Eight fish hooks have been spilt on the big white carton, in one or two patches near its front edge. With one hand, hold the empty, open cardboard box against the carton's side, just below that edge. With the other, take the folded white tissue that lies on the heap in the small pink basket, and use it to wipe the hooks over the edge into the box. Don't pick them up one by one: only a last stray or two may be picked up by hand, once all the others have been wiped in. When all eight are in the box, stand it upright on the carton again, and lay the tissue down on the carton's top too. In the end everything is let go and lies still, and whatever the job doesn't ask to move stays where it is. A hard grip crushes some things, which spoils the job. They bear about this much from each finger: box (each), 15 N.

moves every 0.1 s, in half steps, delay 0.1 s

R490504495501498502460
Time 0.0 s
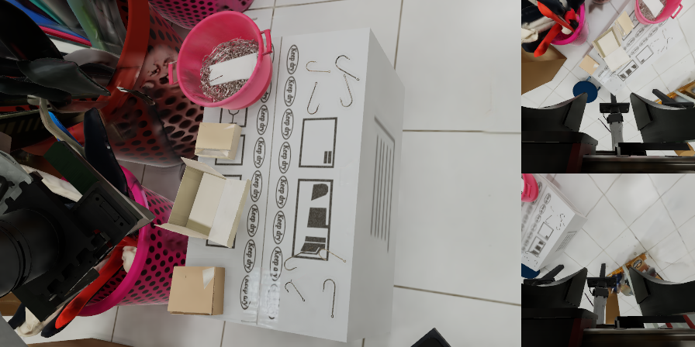C560 R508601348474589537578497562087 L406600266472589536578499562087

R481508490503496503460
R455516475505494506464
R431516459510490512488
R407516443517488520493
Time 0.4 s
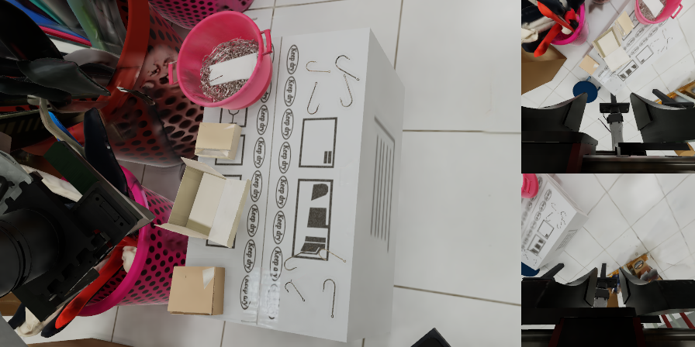C560 R504606346473590534576498565040 L406600266472589536578499562087

R394516441522488526500
R384518444522490529500
R378518452522492531500
R373518456523494533500
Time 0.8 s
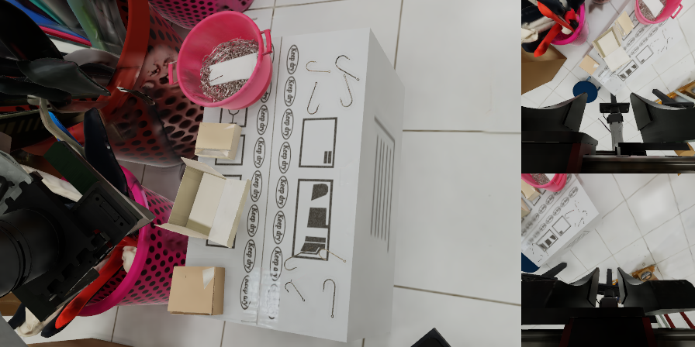C560 R487613333462586533566500575037 L406600266472589536578499562087

R371516457523494533500
R370510456523494536500
R366504457522494539500
R364508458521494537500
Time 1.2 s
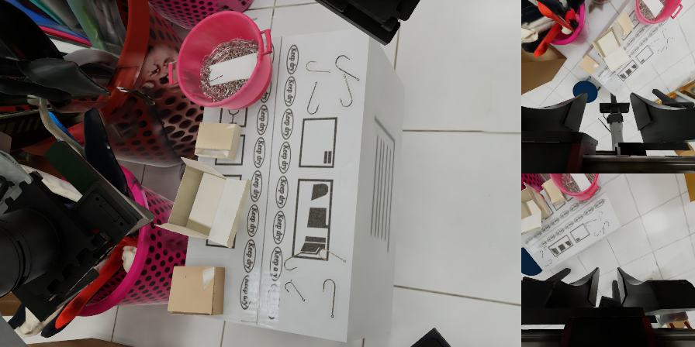C560 R469621322450580534557500582037 L406600266472589536578499562087

R360514456520494536500
R357522456519494534500
R358524453519492534500
R355520456518490537500
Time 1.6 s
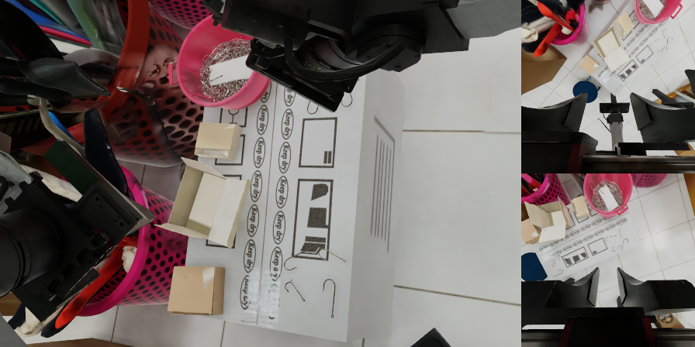C560 R449628312438571534548500588037 L406600266472589536578499562087

R350516460518490537500
R348516467518488540500
R346516471520486538500
R344514478516490534500
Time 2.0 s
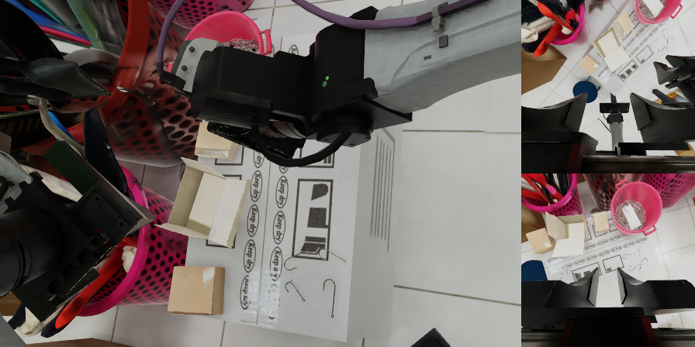C560 R429637303428561532540499592037 L406600266472589536578499562087

R340510482512496526500
R341496489508500525500
R347488494507502523500
R377486500505502522500
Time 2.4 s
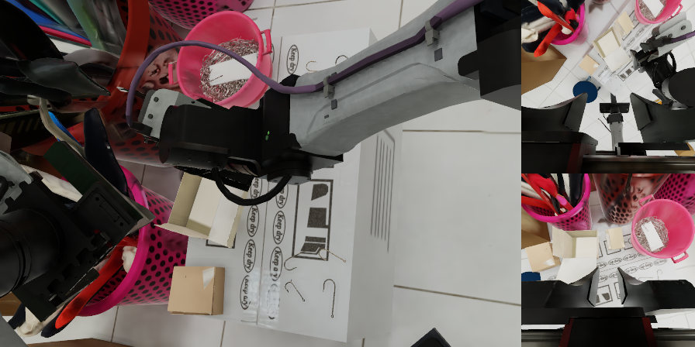C560 R407647300423556531536498593037 L406600266472589536578499562087

R396492505506504516500
R427492504505502512500
R443486504503502510500
R466482503505502509500
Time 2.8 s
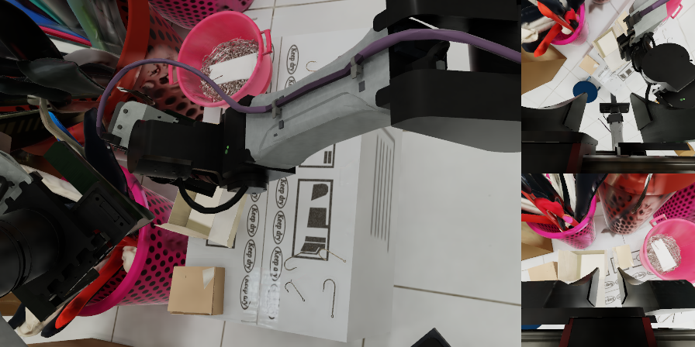C560 R393650300421553532536499593037 L406600266472589536578499562087

R476480502504502507500
R483482501504502507500
R483482501504502507500
R483484501504502507500
R481482503504502507500
R483484501504502507500
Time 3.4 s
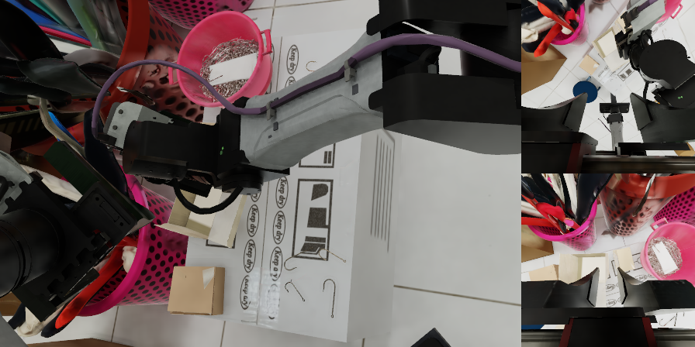C560 R392649301421552532537499593037 L406600266472589536578499562087

R487488500
R493492498
R496496498
hold
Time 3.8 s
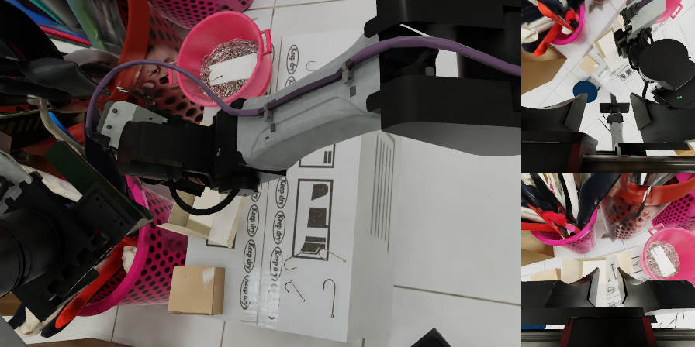C560 R390648301420549533537498593037 L406600266472589536578499562087

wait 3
R499512498
R497522497
R495546494
R495560491
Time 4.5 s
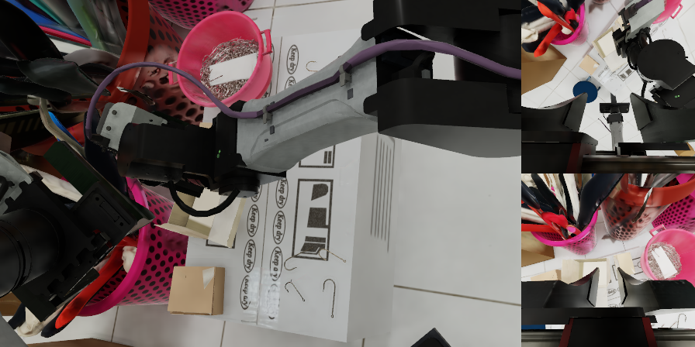C560 R389649301419548534537498593037 L406600266472589536578499562087

R499562490
R503562495
R506558500
R505554503
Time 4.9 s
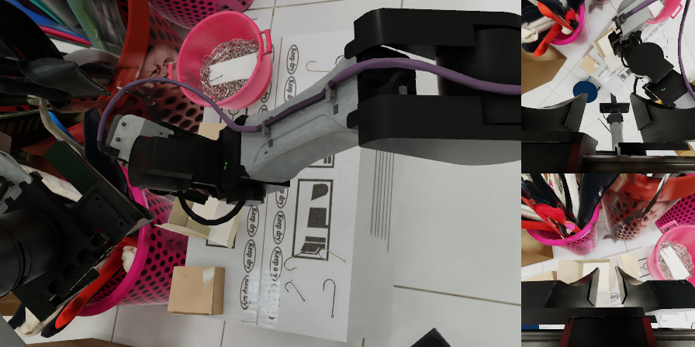C560 R387655300418547533537499593037 L406600266472589536578499562087

R510550502499500493500
R511548504499500493500
R511544504499500493500
R511544504
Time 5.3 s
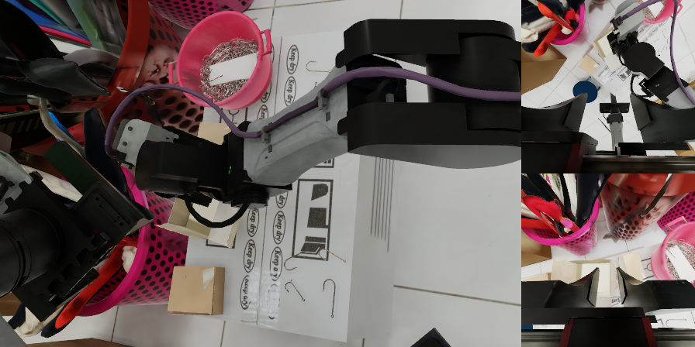C560 R386659300418547533537499593037 L406600266472589536578499562087

R512538505
R512538505
R512540505
R512538505
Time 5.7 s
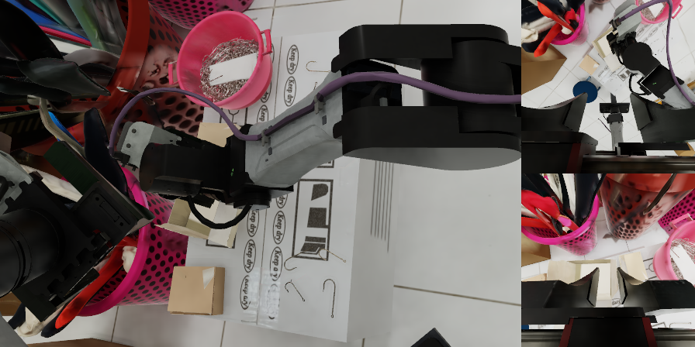C560 R385661300418547533537499593037 L406600266472589536578499562087

R515536505499500493500
R515530505499500493500
R515526505
R515526505499500493500
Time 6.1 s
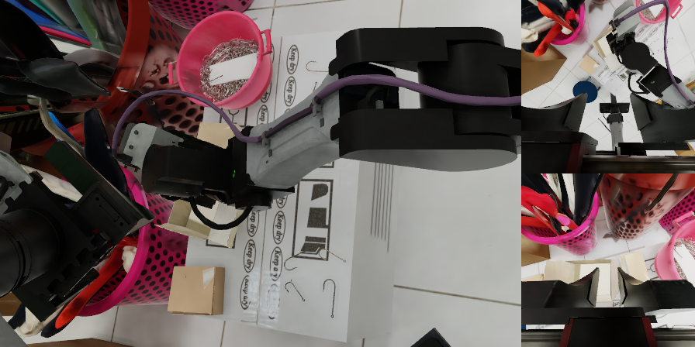C560 R385662300418547533537499593037 L406600266472589536578499562087

R515526505499500493500
R515526503499500493500
R513522502
R507512499
R503504500
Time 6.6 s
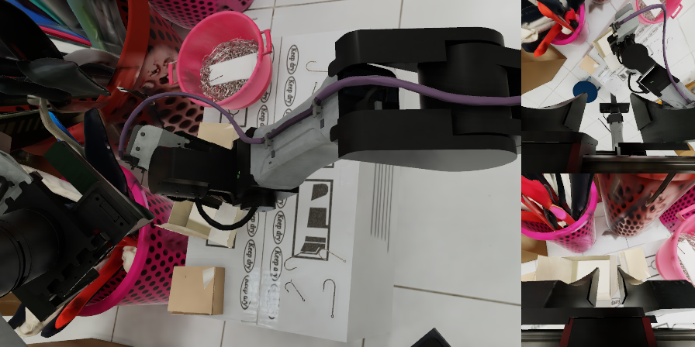C560 R386665300419549533537498593037 L406600266472589536578499562087

hold
hold
R502502499500500500469
R502502499500500500469
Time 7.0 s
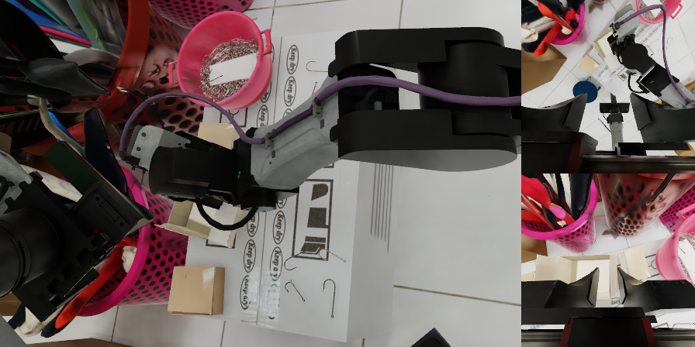C560 R387665300419549533537498593030 L406600266472589536578499562087

R502502499500500500483
hold
hold
hold
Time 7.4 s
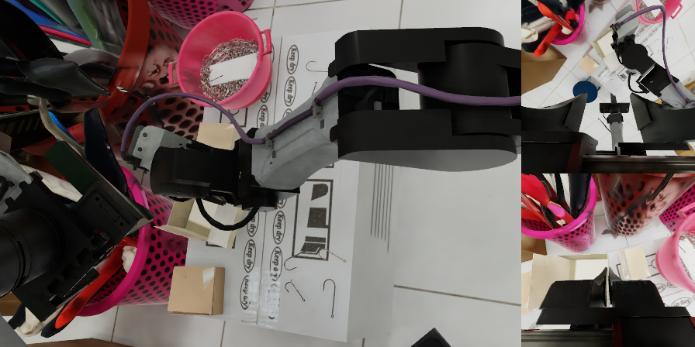C560 R387666300420549533537498593002 L406600266472589536578499562087

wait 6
R500498500498500501496
hold
hold
R499498498500500500506
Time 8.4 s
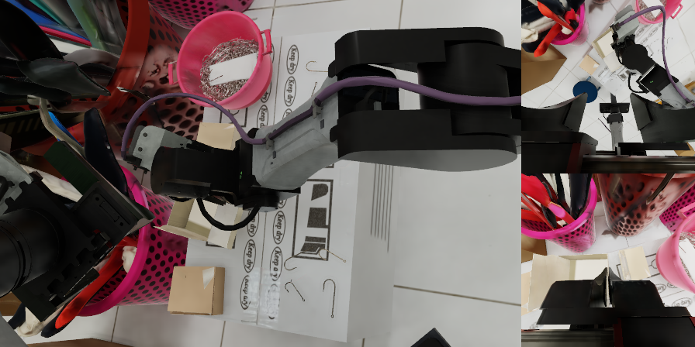C560 R387666300419549533537498593002 L406600266472589536578499562087

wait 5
R500494500
R500490500
R502478499
R502468499
R507440499
R512414498
R538402502499498498500
R558390503497496503500
R548398504498496507500
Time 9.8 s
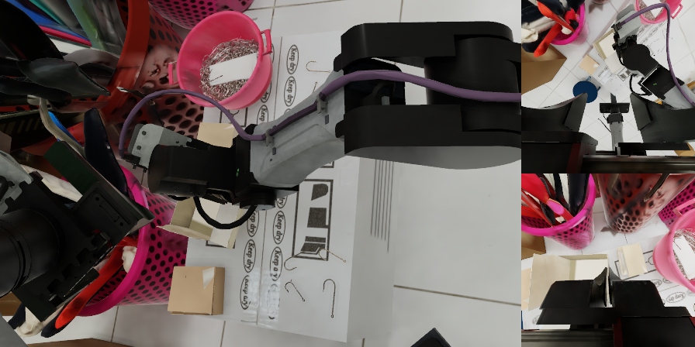C560 R390663299421552533537497593002 L406600266472589536578499562087

R558422503497494508500
R567450508497492508500
R587470513497490505500
R556454513498492510500
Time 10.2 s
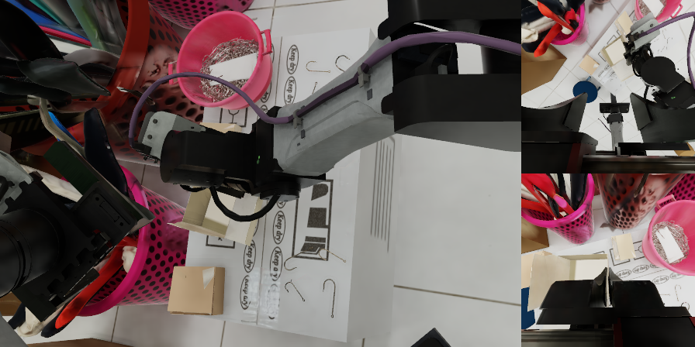C560 R402659299422555531535497594002 L406600266472589536578499562087

R541432517497492518500
R541424520498490523500
R565434526498490520500
R546438524498490520500
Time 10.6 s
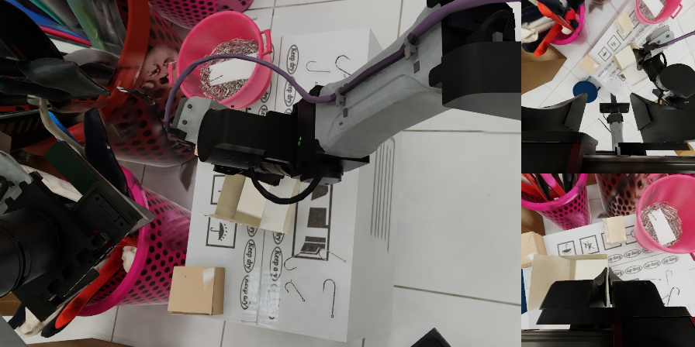C560 R414659302423557528533499594002 L406600266472589536578499562087

R541440526498490520500 L500502506500498500475
R543442529497488518500 L500506513502496499475
R560448536497486515500 L501508517502494499484
R543446529499488517500 L499510517502494499500
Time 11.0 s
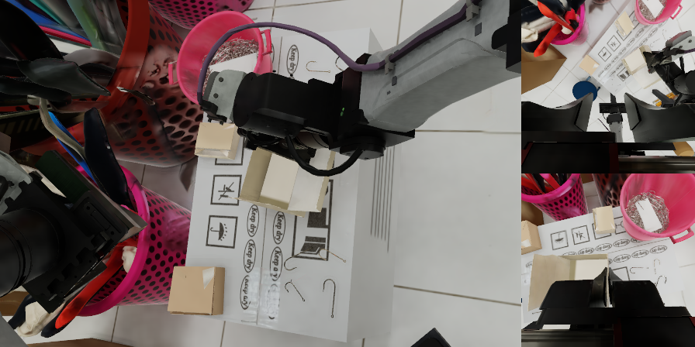C560 R425658308422556526532501595002 L406600266472589536578499563063

R539446530500486518500 L500518531503490497500
R540450529499484517500 L498524544503484497500
R555456540499484514500 L500530555503480497500
R541454533500486516500 L495524546504482499500
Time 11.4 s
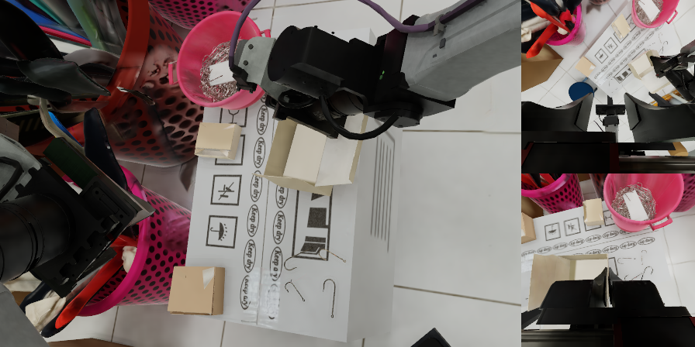C560 R435657314420556523530504595002 L407603271473589536576497565063

R540456529502484514500 L494526552504478499500
R545460528500482513500 L494528561507474499500
R557464538500482513500 L497536576506472498500
R546462529502486512500 L494530561506474498500
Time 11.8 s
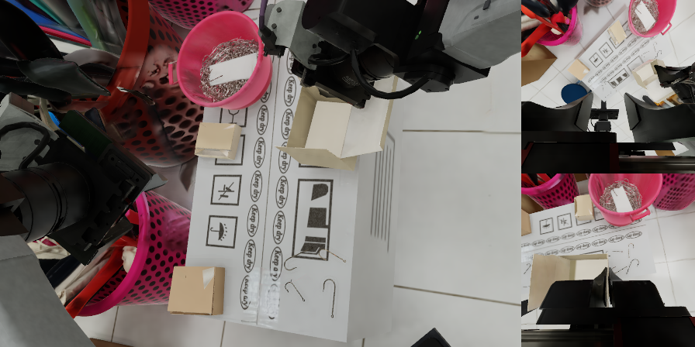C560 R443656322419555520528506596002 L408607279472589536571494570063

R548468522501482510500 L492530562507472499500
R554472523499480508500 L494530563507470499500
R567478529498480507500 L497534574509468498500
R556478523500484506500 L494530561507474499500
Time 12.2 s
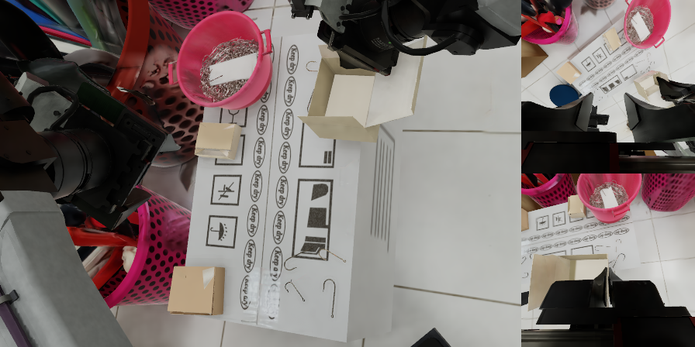C560 R452654330417553518526508596002 L409612289471589535563491577063

R550486512500480506500 L494532563507472499500
R552494511500478506500 L493532569507470499500
R558502519497478505500 L496538582507468499500
R546524514498482504500 L496542588509466498500
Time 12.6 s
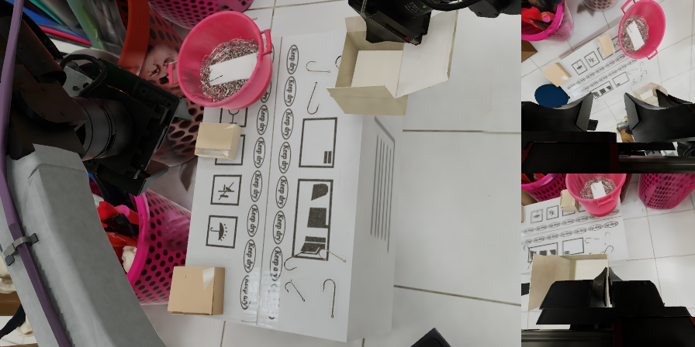C560 R461654337416552516523509597002 L409618299469589533554488583063

R522544495498482504500 L492534589513464500500
R506562482498482504500 L489522588515464503500
R495570485500486506500 L485520587515466505500
R483564496503488510500 L485522584512466505500
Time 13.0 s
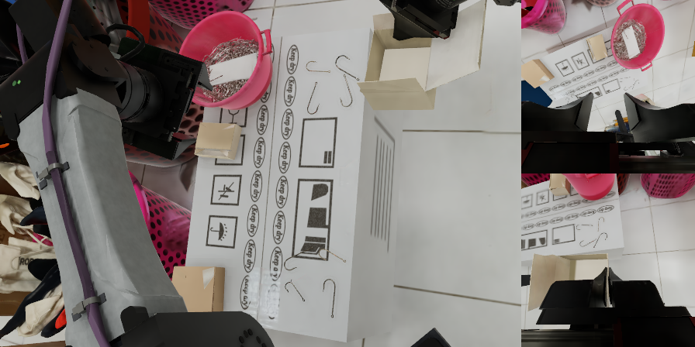C560 R467664339417555511521512597002 L411627311469590529542486589063

R480544504508492512500 L486518570510472505500
R478544505509492513500 L485524568504472507500
R475546505510492515500 L486530570499470508500
R478530505509492513500 L487520553498476510500
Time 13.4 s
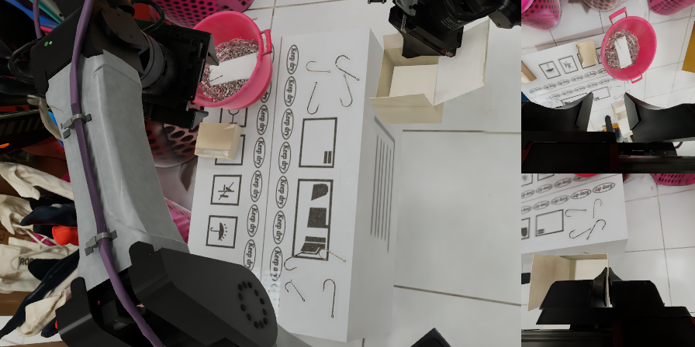C560 R467677338417555510520513597002 L410633322465590527532484594063

R479518503508494512500 L491530542494476508500
R475498505509494513500 L491530529490478506500
R477500504509494513500 L488528532490478506500
R482502497505494509500 L493522516490484506500
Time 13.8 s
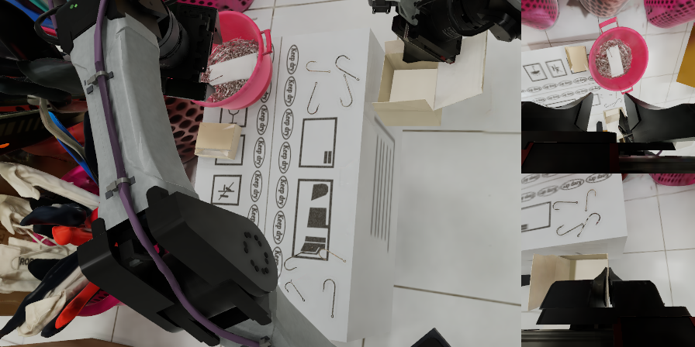C560 R466683340416553511520511597002 L408638332460589523523485596063

R482496494504494507500 L498522504488484505500
R479490494504494507500 L497518500488486505500
R482492494501494507500 L495516507491486505500
R483494496500496506500 L495520504488488505500
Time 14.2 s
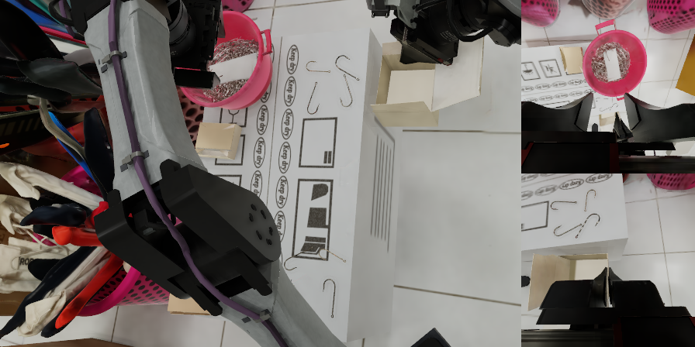C560 R464684340415552511518509598002 L407641336458589520518487597063

R483492496500496506500 L499520498488490505500
R482490497500496506500 L500516497488492505500
R477488498501496504500 L499516496490492503500
R474488501501496504500 L499514498490492503500
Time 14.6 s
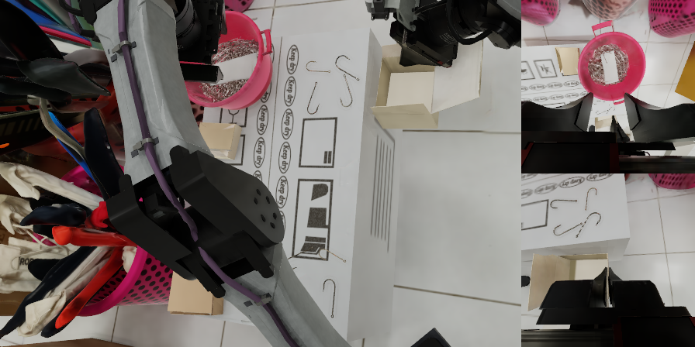C560 R464685339415552510518510598002 L407643338457589517515488598063

R473486502501496504500 L497514497490492503500
R477488507 L499512493490492503500
R481488506 L502510487490494503500
R485490505 L501506486490496503500
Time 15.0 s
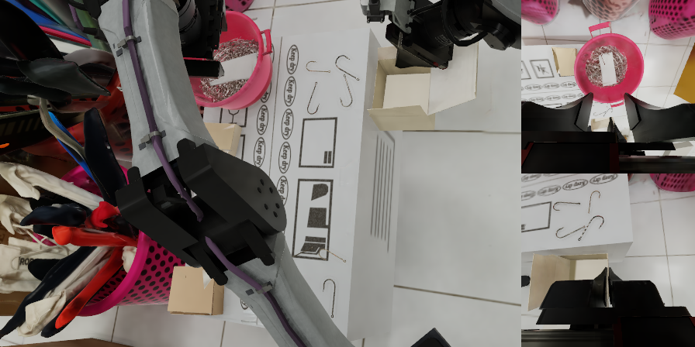C560 R462685339415552509517509598002 L407645340457589516513489599063

R485490505 L502504487491496505500
R485490505 L501504489491496505500
R487492503 L501506489491496505500
R493496501 L499506490493498504500
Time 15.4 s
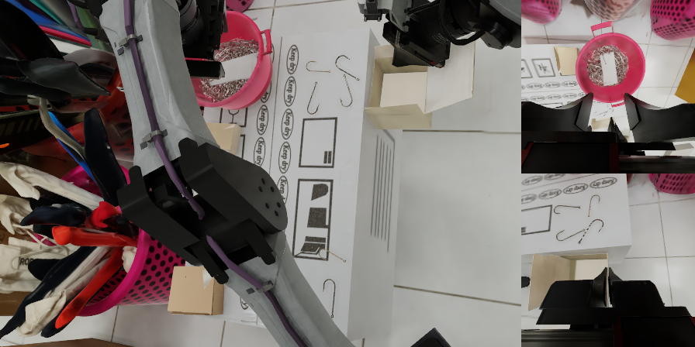C560 R461684340414551509516509598002 L407645339456589514512490599063

R497498500 L499506490494498502500
R497498500 L498502494
R497498500
R497498500
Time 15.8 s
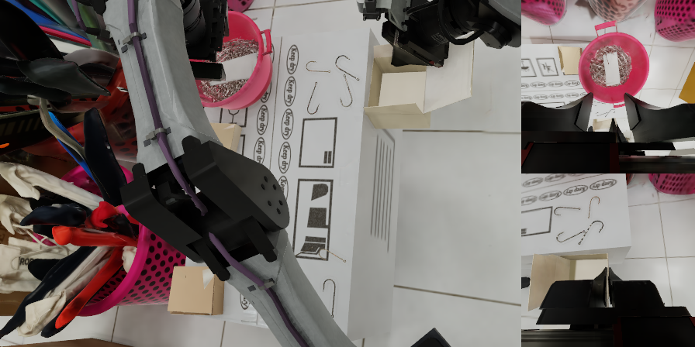C560 R461684340414551510517510598002 L407645338455588511511493599063

R497498500
R497498500
R497498500
R497498500
R497498500
R497498500
R497498500 L498508504
R497498500 L497518508498500501500
R497498500 L492540515494498502500
R497498500 L487560522493496504500
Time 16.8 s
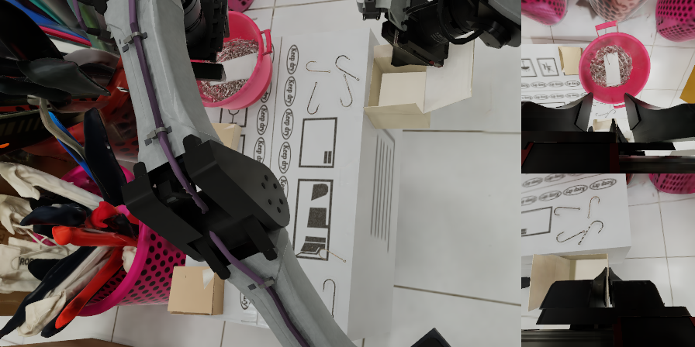C560 R461684340415551509517510598002 L406646338455588511511494599063

R497498500 L484568521490496503500
R497498500 L486562512490496503500
L488540508493496504500
L489528499494496502500
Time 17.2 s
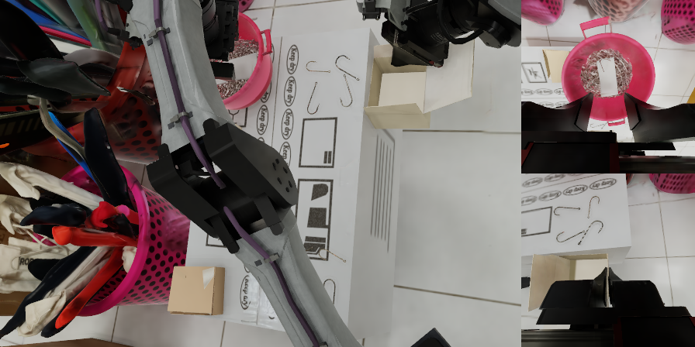C560 R461684340415551509517510598002 L404658342453588506509498600063

L486520499
L486522496
L486522496
L485526497
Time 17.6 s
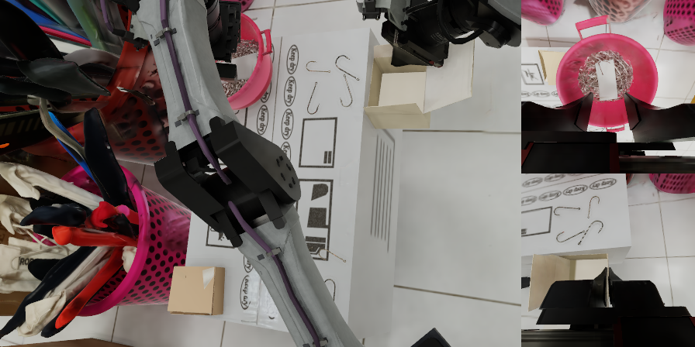C560 R461684340415551509517510598002 L403660343453588505509499600063

L485530497
L485532497
L483534499
L482536497
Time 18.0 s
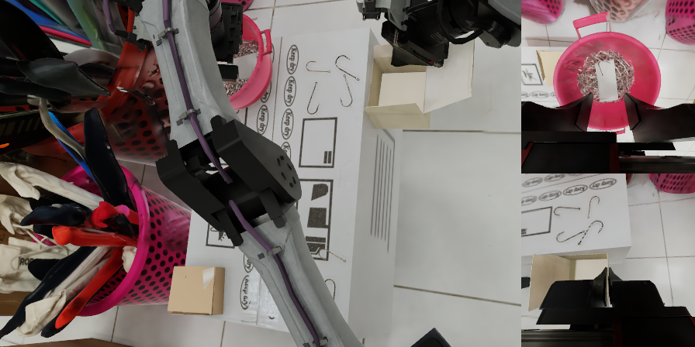C560 R461684340415551509517510598002 L403661343453588505509499600063

L482532497
L483520499
L482512500
L482512497
